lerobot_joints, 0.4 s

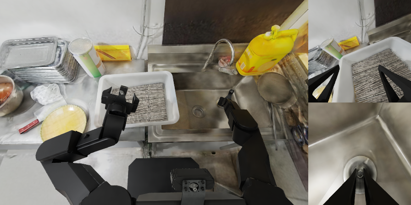R joints -54 25 97 -11 -111 -7 21, 592 -476 -217, 49 -24 -84, -42 -91 1, 16. L joints 52 -50 -54 137 16 46 -82, 422 225 237, 94 0 -35, -12 -94 -32, 99. Camera 128 90 750, 43 -1 -90, -1 -100 1
{"right_j1.pos": -53.6, "right_j2.pos": 25.5, "right_j3.pos": 96.8, "right_j4.pos": -11.1, "right_j5.pos": -111.3, "right_j6.pos": -6.7, "right_j7.pos": 20.7, "right_grip.pos": 16, "left_j1.pos": 51.6, "left_j2.pos": -50.4, "left_j3.pos": -54.0, "left_j4.pos": 136.8, "left_j5.pos": 16.5, "left_j6.pos": 45.8, "left_j7.pos": -82.1, "left_grip.pos": 99}

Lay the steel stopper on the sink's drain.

{"right_j1.pos": -52.9, "right_j2.pos": 24.7, "right_j3.pos": 96.7, "right_j4.pos": -11.4, "right_j5.pos": -111.4, "right_j6.pos": -7.1, "right_j7.pos": 20.8, "right_grip.pos": 24, "left_j1.pos": 51.3, "left_j2.pos": -50.4, "left_j3.pos": -54.2, "left_j4.pos": 136.9, "left_j5.pos": 16.0, "left_j6.pos": 45.9, "left_j7.pos": -82.1, "left_grip.pos": 99}
